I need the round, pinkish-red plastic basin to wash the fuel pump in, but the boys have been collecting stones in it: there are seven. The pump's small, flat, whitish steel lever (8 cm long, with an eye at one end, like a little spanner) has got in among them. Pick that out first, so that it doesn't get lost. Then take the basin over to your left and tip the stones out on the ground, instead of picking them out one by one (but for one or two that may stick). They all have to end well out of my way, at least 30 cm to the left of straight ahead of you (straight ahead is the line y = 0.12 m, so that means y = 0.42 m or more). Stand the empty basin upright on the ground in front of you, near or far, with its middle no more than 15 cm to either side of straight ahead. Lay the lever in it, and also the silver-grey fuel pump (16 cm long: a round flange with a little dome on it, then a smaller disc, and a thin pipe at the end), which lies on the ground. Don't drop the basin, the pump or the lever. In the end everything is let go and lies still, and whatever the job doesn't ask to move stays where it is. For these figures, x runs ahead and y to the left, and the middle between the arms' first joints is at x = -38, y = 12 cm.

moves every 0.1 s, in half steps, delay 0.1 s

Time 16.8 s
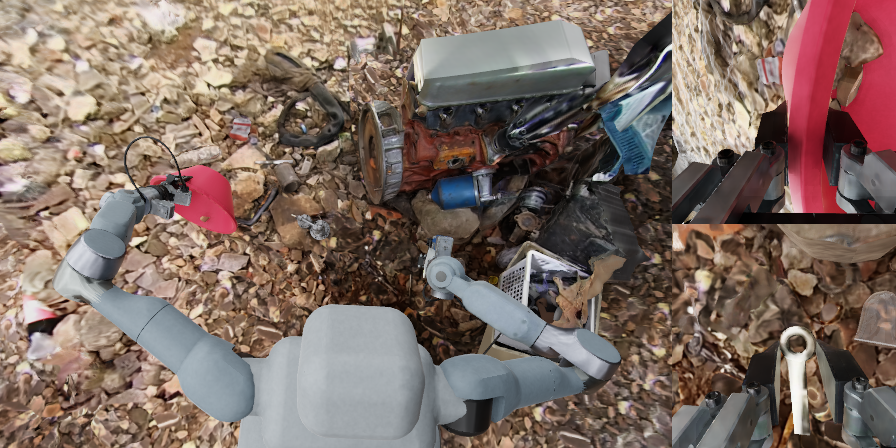C569 R577834351507591541599500483024e639747263 L384815412529567568474574438017e383699302

L459466469539498485490e456544433
L473470486527498488490
L477476490525500490490
L477474486529500490490
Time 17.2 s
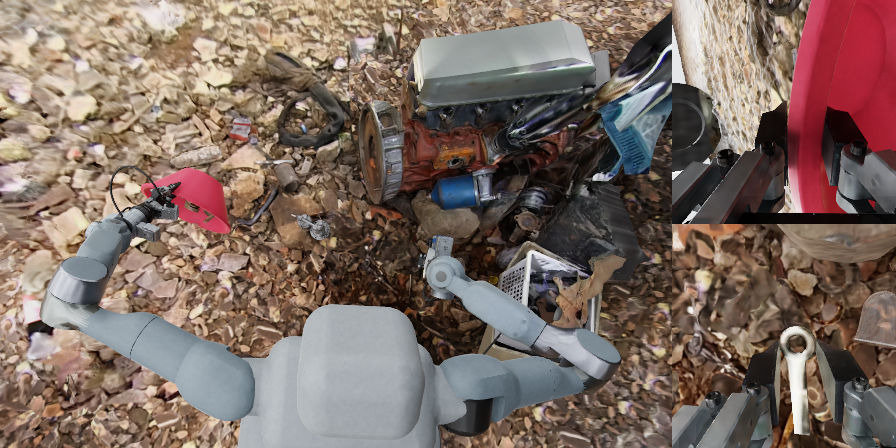C569 R577834351507591541599500483024e639747263 L378812405534550580482587454017e376705292

L464478481527498492490
L473492484516498497490
L479494488514498497490
L481488489516500495490
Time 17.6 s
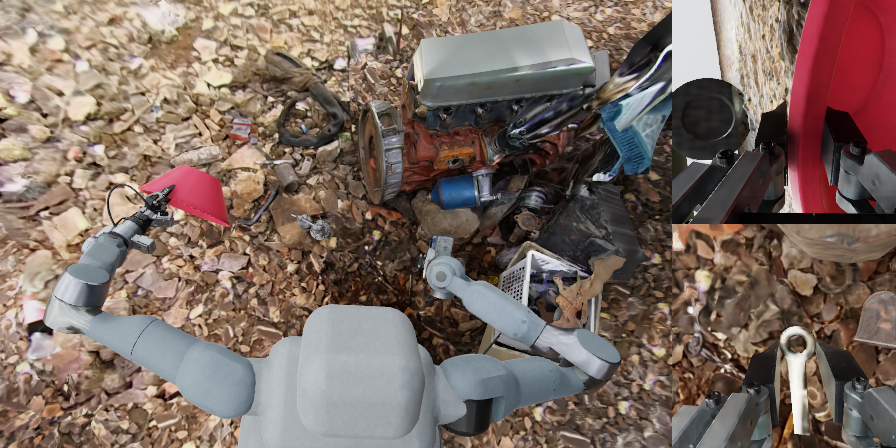C569 R577834351507591541599500483024e639747263 L375810402536537586487593466017e375710291

L479492488516500497490
L483494487514500497490
L487492489514502497490
L485490491514502497490
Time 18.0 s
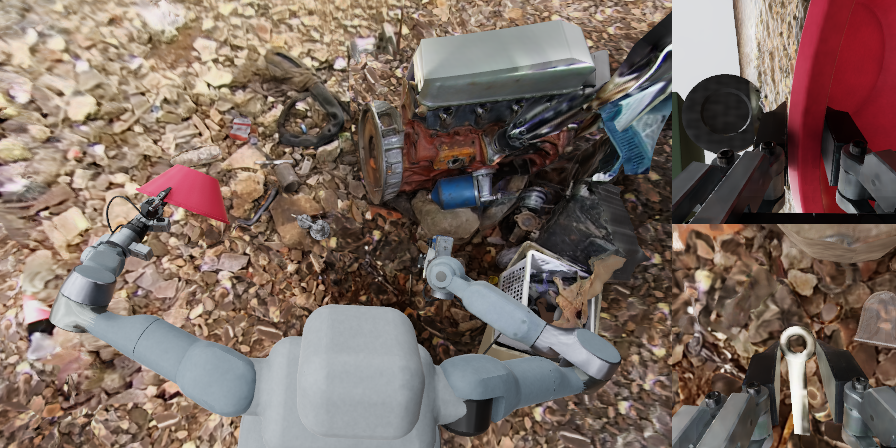C569 R577834351507591541599500483024e639747263 L372810400537528589490596474017e376715292

L485492491512500497490
L487492493508500499490
L492490499506500500490
L496486502506500500490
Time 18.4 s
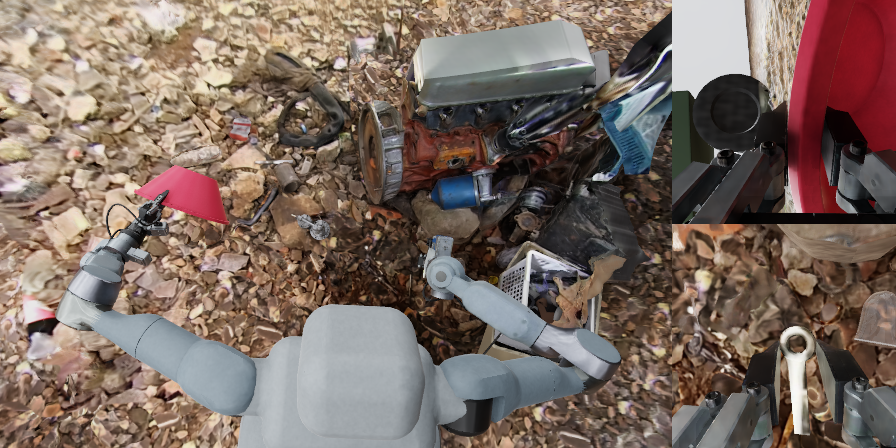C569 R577834351507591541599500483024e639747263 L370811398537524589492597477017e376718293

L498484502506500500490
L496484500506500500490
L496484500
L494492500
